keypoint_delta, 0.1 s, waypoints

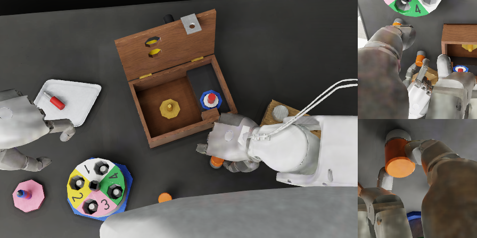R 86 857 157, 0 100 0, 78 0 -62, 25, tips -46 -81 195, -45 -113 195, -22 -77 97, -3 -81 92, 17 -86 82. L -215 689 143, 14 99 -9, 56 0 83, 35, tips -45 80 196, -43 123 196, -17 81 98, 1 83 91, 21 85 83. Camera 899, 0 96 27, 100 0 0

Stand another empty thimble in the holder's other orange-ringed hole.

R503483500516500487477501518r500500500 L500500500503500503498500496t500501500i500499500m500500500
